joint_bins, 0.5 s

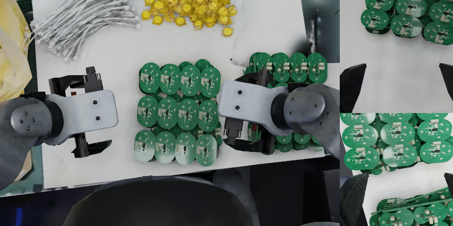R joints -24 -72 28 -44 38 55 34, 191 -105 79, 15 50 -85, 97 -24 4, 82. L joints -29 70 -27 -49 -24 60 -46, 201 93 92, 18 -48 -86, -98 -12 -13, 82. Camera 100 -2 726, 15 -1 -99, -6 -100 0

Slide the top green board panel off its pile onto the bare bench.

104 131 147 134 118 133 147 255 103 117 100 134 140 133 121 255
